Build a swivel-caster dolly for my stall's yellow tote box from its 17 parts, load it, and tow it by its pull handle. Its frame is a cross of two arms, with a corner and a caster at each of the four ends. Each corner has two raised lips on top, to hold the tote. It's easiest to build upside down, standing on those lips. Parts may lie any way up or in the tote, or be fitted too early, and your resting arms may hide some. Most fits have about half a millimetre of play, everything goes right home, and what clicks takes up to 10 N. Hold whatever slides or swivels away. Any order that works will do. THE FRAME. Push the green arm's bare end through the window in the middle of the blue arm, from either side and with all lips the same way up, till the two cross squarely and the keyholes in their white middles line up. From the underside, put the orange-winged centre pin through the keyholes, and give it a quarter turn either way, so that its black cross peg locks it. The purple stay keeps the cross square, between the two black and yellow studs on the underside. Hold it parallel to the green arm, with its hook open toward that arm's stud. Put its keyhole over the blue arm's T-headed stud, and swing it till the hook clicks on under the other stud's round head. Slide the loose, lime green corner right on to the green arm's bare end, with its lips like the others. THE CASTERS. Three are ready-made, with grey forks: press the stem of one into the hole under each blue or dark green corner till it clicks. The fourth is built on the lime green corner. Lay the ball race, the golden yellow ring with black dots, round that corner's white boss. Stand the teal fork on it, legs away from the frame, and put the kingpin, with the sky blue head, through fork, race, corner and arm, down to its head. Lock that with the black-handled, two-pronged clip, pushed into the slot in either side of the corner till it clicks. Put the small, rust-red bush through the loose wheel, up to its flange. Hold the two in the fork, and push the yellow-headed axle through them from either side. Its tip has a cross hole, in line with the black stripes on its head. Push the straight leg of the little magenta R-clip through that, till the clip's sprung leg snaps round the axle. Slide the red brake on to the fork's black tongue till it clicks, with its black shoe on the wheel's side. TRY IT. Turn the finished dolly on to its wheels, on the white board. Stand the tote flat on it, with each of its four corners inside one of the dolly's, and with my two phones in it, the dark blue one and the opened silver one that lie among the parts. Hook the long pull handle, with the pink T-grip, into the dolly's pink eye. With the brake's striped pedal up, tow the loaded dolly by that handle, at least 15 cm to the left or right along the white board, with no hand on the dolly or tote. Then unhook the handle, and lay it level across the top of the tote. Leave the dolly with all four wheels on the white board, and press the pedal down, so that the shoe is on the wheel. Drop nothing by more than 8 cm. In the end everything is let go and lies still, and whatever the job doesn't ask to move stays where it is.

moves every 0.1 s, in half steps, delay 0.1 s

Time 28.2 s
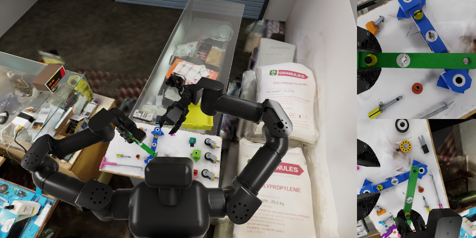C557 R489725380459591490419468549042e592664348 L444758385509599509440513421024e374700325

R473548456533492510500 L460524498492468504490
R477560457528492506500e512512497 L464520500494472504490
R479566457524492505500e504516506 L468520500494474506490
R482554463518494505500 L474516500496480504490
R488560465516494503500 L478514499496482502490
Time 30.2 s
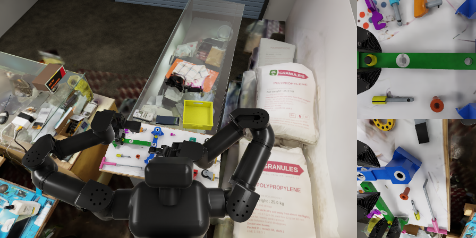C557 R473757365444575535423437511041e581671357 L428766385500600502484502401024e374699325

R508512494 L496502498
R508512494 L498502498
R508512494
R508512494
R506508496
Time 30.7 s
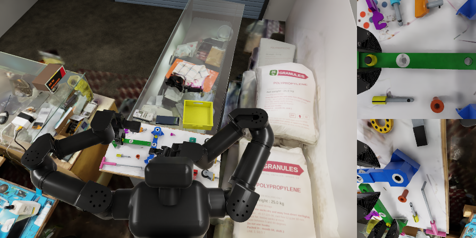C557 R473758364444575535422438511041e580671358 L428766385500600501485501401024e374698325

R504504498
hold
hold
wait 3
R498508500
R498514500
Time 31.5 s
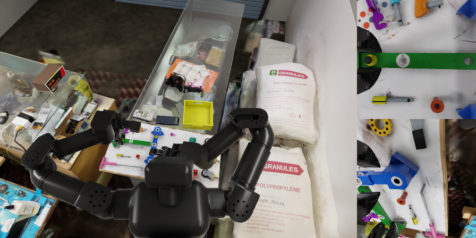C557 R474759364445576534422438511041e579671358 L428766385500600502485501401024e374698325

R492522506
R487522511
R487520511
R489516509
R490512507
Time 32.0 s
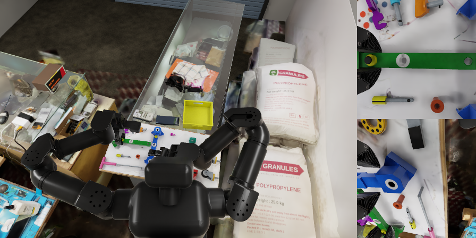C557 R472764365445576534422439511041e576673360 L428766385500600502485501401024e374698325

R490510507
R494506506
R494508506
R492510508
R494508508
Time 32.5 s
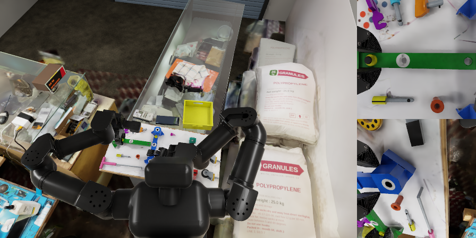C557 R470767366445576534422439511041e574675361 L428766385500600502485501401024e374698325

R496504504498500500460
R498500502498500500460
R500500504500500500471
R502500502500500500475
R500500502500500500475
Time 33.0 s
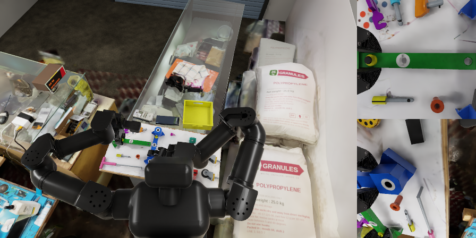C557 R469767366445576533422439511026e573675361 L428766385500600502485501401024e374698325

R500500502500500500475
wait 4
L502500502500502506490
L506500504499504510490
L508498506502504506490
L504496506
L500496506
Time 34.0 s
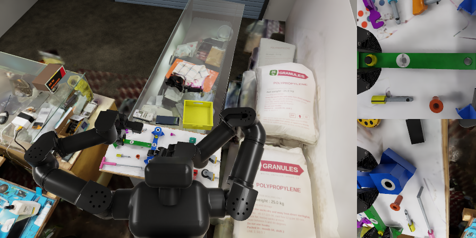C557 R469767366445576533422438511026e574675361 L428767385496600500483500401024e375697327

L500496506
L500496506
L500496506
L502498504
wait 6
L500498502
hold
L504498500
L508498500
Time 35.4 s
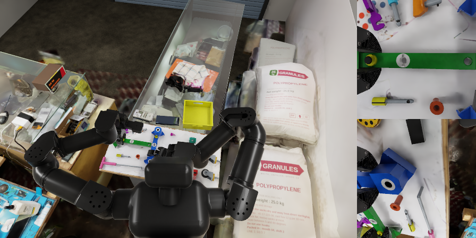C557 R469767367445576533422438511026e574675361 L428766386495600501483500401024e375697328

L510500499e506484508
L512500497e505482510
L510498495
L512500495
L514502495
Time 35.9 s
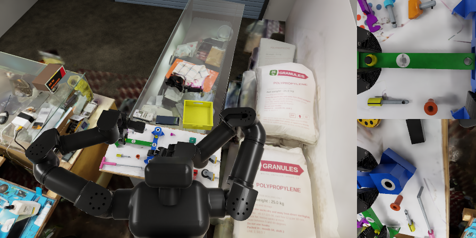C557 R469767367445576533422438511026e574675361 L431766386495600502483501401024e377695330

L516502495
L512502495
L506502494
L502502496
L502502496
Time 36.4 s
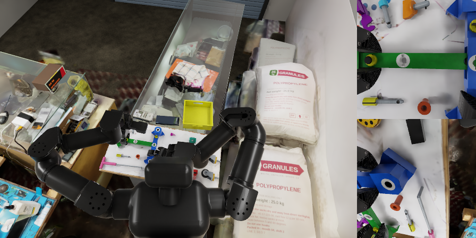C557 R469767367445576533422438511026e574675361 L434766385495600502483501401024e379695333

L502502496
L502502496
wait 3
L520502495
L543502493
L551500491
L551498493
L551500493
L551500493
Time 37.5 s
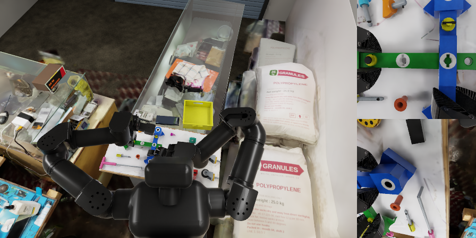C557 R469767367445576533422438511026e574675361 L446767383495600501483500401024e385695340

L545500493
L538500494
L530500496e525490522
L516500497e515488513
L512500499
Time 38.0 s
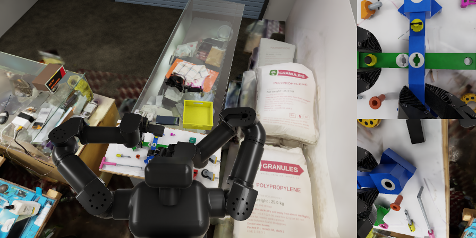C557 R469767367445576533422438511026e574675361 L455767381496600501483500401024e392695347

L514500499
L516500499
L514500499
L512500499
L512500501
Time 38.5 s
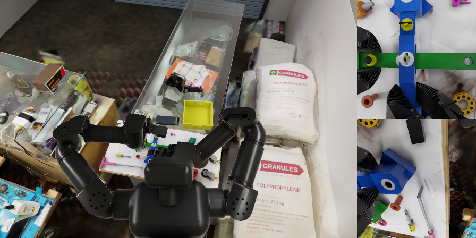C557 R469767367445576533422438511026e574675361 L458767380495600501483501401024e394694349

L510500501
L506500502
hold
hold
hold
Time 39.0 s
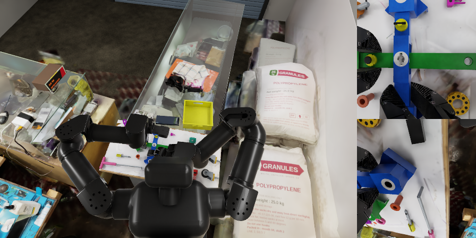C557 R469767367445576533422438511026e574675361 L460767380495600501483500401024e396695351

hold
L498500504
L496498504500498502490
L498498502
hold
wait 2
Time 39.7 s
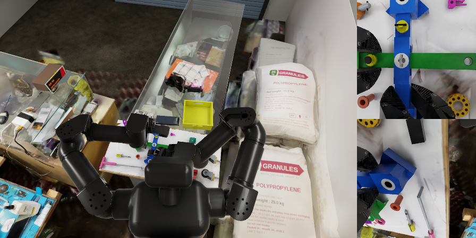C557 R469767367445576533422438511026e574675361 L460766381495600501484500401024e397694351

R500500500500500500514 L498500502500500502514
R500500500500500500512 L500500502500500502512
R500500500500500500510 L500500500500500500510
hold
hold
hold
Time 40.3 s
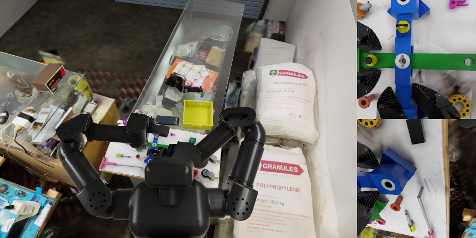C557 R469767367445576533422439511036e575674361 L459767381494600501484500401034e397694351

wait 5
R517478489 L502490500
R533454480 L502480500
R521464483 L502484502
R512466495496504506500 L502470502
R518460497490510507500 L502452502
R510468501494506506500 L488448527503494490500
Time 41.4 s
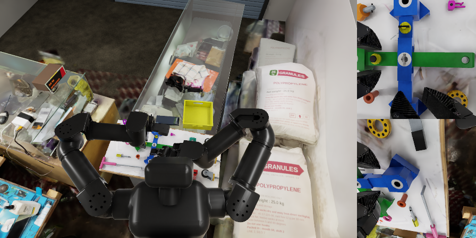C557 R476758365445577533424438517036e582672357 L460760380494600500484499401034e395691350

R498486498 L473456546503486482500
R498498496 L467464550503482482500e460492466
L467468548501484482500e466492468
L463464556501484480500
L463468556501484480500
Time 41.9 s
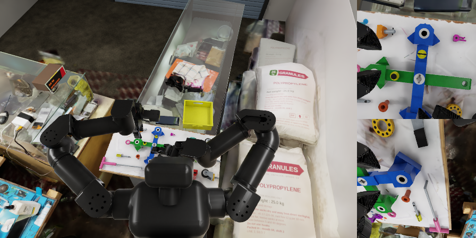C557 R476757365444576532424437517036e586672355 L453751391508600502494502400034e388689344

L463472554499484480500
L461470556499482480500
L472478540499486486500
L482486525499492490500
L485488521499494490500
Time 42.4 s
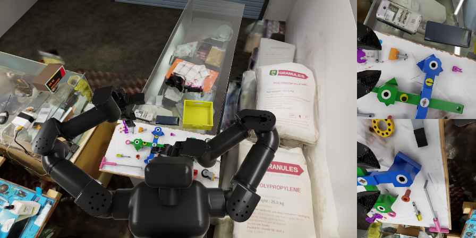C557 R476756365444576532424437517036e586672355 L445745403523597503507502400034e383691339

R500494506496504504500 L487492515500494494500
R497490512492508508500e512502495 L496496506
R496482526485516513500e525514491
R494472536479520517500
R494470540477522519500
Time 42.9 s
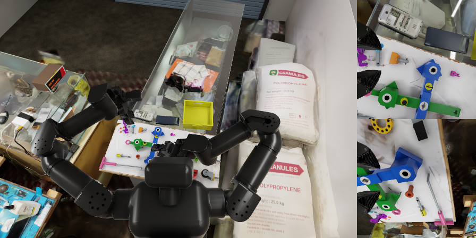C557 R476754367442575530430435529036e590673354 L444743405526596504510502400034e383691338

R494472540477524519500
R494476538475524517495
R494476540475522517495
R494478542475522519495
R494484540475522519500
